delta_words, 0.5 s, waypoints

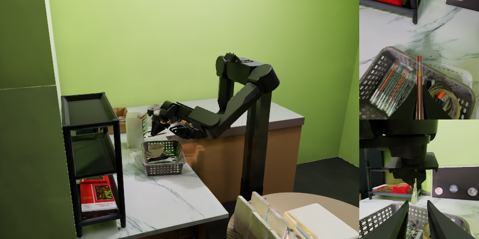R -38 684 1704, -78 -33 -54, -57 0 82, 27. L -141 674 1622, -52 77 -36, -58 -1 81, 8. Camera 856, 0 34 94, 100 0 0

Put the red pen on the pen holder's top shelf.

R left 4 up 1 near 4 tipleft 1 open 1 L left 5 up 11 near 2 tipnear 1 tipleft 1 close 8
